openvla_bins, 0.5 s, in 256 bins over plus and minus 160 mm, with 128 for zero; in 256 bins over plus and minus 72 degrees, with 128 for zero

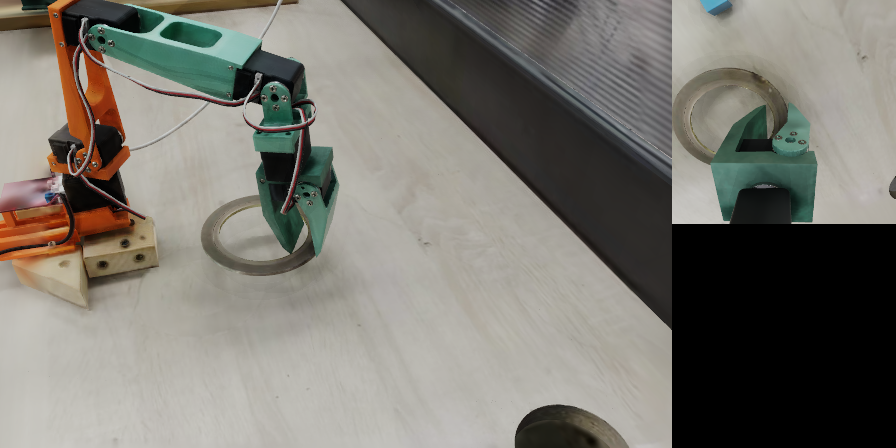R -16 5 501, 8 78 62, 97 7 -22, 17. Camera 367, 0 -77 -63

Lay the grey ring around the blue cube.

132 78 196 128 84 88 0
